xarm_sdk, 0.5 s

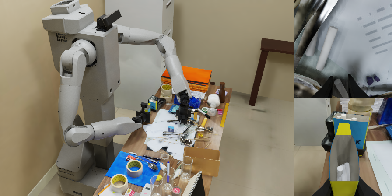R 320 114 39, 0 96 -29, 100 0 0, 25. L 582 118 16, -1 0 -100, -96 -27 1, 21. Camera 890 -1451 1310, -28 78 -56, 94 34 0
right.set_servo_cartesian([320.3, 113.6, 39.0, 179.7, -73.1, 90.4])
right.set_gripper_position(240)
left.set_servo_cartesian([582.2, 118.2, 16.3, 179.5, 0.1, -74.5])
left.set_gripper_position(196)

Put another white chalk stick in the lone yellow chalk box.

right.set_gripper_position(210)
left.set_servo_cartesian([583.4, 119.0, 16.3, 180.1, 0.4, -74.6])
left.set_gripper_position(85)
